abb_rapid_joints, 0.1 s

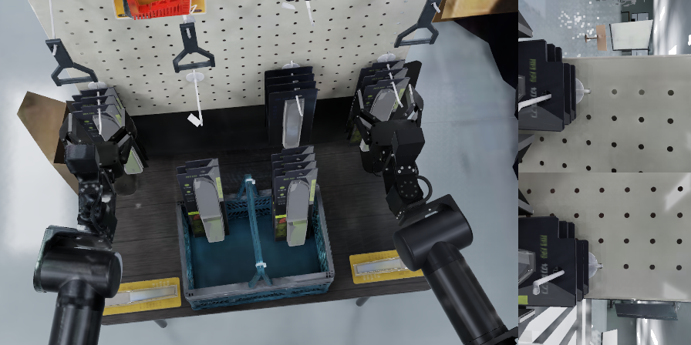R joints -23 -22 27 -76 -27 -4 -18, 678 -231 342, 100 0 2, 0 -100 3, 88. L joints -20 26 -17 -85 31 11 12, 675 293 359, 100 0 -9, 0 -100 3, 88. Camera 137 57 1412, 35 -4 -94, -10 -99 0
T_ROB_R: MoveAbsJ [-22.7,-22.2,27.1,-75.7,-27.4,-3.6,-18.5], vmax, fine, tool0;
T_ROB_R: g_MoveTo 87.7;
T_ROB_L: MoveAbsJ [-20.2,25.5,-16.6,-84.7,30.7,11.2,12.4], vmax, fine, tool0;
T_ROB_L: g_MoveTo 88.1;

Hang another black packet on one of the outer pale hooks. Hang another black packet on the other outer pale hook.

T_ROB_R: MoveAbsJ [-22.6,-22.3,27.1,-75.6,-27.4,-3.5,-18.3], vmax, fine, tool0;
T_ROB_R: g_MoveTo 90.9;
T_ROB_L: g_MoveTo 90.9;
